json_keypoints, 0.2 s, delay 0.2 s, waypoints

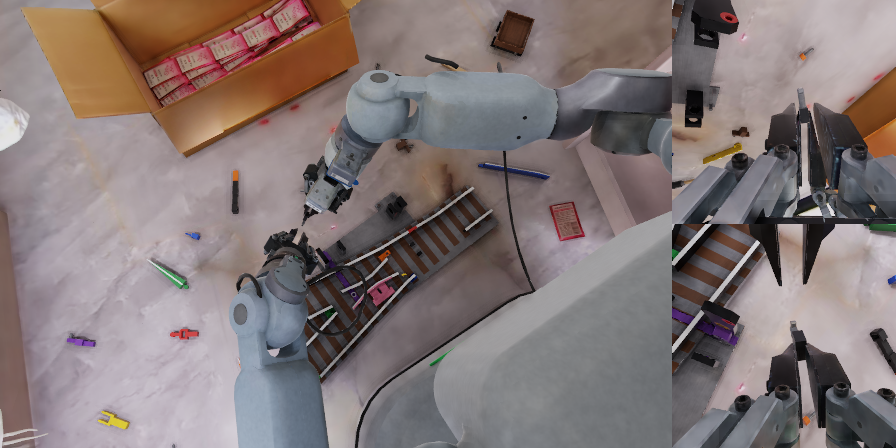R 394 106 180, -4 51 -86, 84 48 24, 7. L 365 143 200, 43 -36 -82, 85 47 24, 12. Camera 151 199 1089, 21 -14 -97, -55 -84 0
{"right": {"points": [399.3, 45.4, 283.0, 382.8, 99.6, 176.4, 405.8, 112.8, 183.0]}, "left": {"points": [312.6, 186.4, 298.5, 378.4, 150.5, 203.4, 350.8, 135.1, 195.7]}}

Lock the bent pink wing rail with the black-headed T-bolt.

{"right": {"points": [384.8, 55.9, 298.7, 373.6, 97.2, 186.1, 388.4, 109.7, 191.0]}, "left": {"points": [312.0, 186.0, 299.9, 377.7, 150.1, 204.8, 350.9, 134.9, 197.2]}}
